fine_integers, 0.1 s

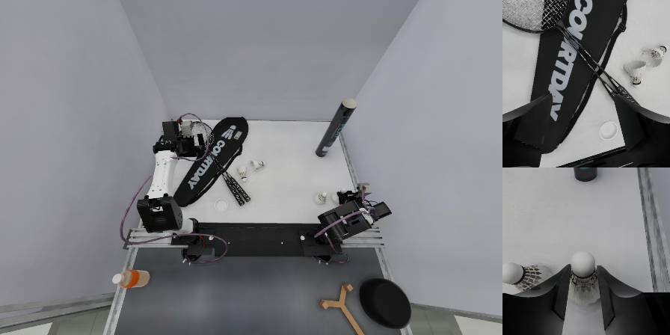R 206 -440 70, 95 12 -29, 11 -99 -4, 33. L 360 294 209, 64 -25 -72, -12 -97 23, 86. Camera -172 45 965, 51 -2 -86, 0 -100 2
20590,-44005,6990,-24456,-944,-18097,3292,35979,29389,20908,26965,-510,10103,8598

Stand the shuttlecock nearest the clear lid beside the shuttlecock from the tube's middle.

20903,-44544,7403,-24280,-1836,-18825,2254,35981,29393,20911,26958,-516,10121,8600
